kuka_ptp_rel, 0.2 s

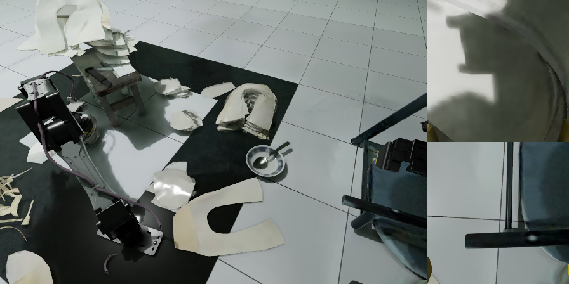R joints -4 73 95 -84 1 2, 259 -330 298, 46 -5 -89, -10 -99 0, 93. L joints 57 138 124 -72 8 45, 280 709 54, 15 0 -99, 20 -98 3, 71. Camera -116 -7 701, 61 21 -77, 32 -95 -1

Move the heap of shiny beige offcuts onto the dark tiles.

R: GRIP(93.2)
L: PTP_REL {A1 0.94, A2 -2.33, A3 0.08, A4 -3.03, A5 0.20, A6 1.48}
L: GRIP(65.3)
